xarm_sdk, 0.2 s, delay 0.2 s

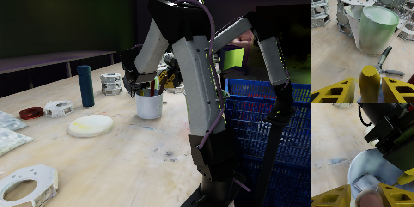R 389 39 143, 10 91 -41, 98 -2 20, 28. L 492 91 132, 62 -70 -35, -66 -71 25, 28. Camera -124 629 342, 65 -68 -35, -72 -69 0
right.set_servo_cartesian([389.3, 38.8, 142.6, 153.5, -62.8, 112.9])
right.set_gripper_position(250)
left.set_servo_cartesian([491.8, 91.0, 131.8, 144.7, -64.6, -10.4])
left.set_gripper_position(256)

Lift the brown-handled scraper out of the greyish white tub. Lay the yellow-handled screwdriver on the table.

right.set_servo_cartesian([390.6, 39.3, 143.2, 152.4, -62.6, 113.5])
right.set_gripper_position(194)
left.set_servo_cartesian([492.6, 90.4, 133.3, 144.8, -64.8, -10.5])
left.set_gripper_position(200)
